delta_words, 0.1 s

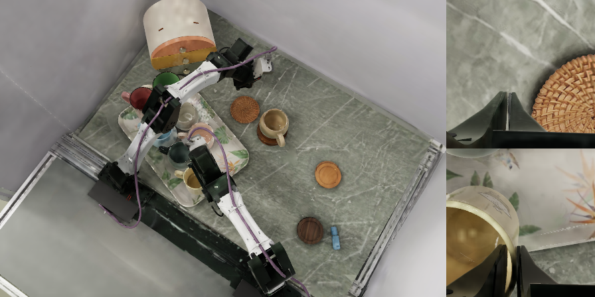R -57 1292 281, -26 81 52, 87 -3 49, 6. L 103 1376 621, 64 77 5, 13 -5 -99, 0. Camera 1439, 0 96 26, 100 0 0

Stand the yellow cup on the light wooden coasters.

R left 2 down 1 away 2 tipleft 1 close 6 L tipaway 0
